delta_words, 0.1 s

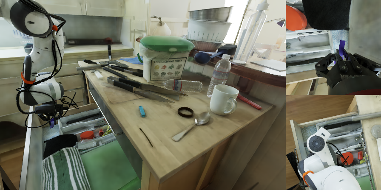R -558 619 714, -11 99 -3, -90 -12 -43, 23. Camera 312, 2 48 88, 100 -4 0

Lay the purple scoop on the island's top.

R right 23 up 54 near 3 tipnear 2 tipright 1 close 22
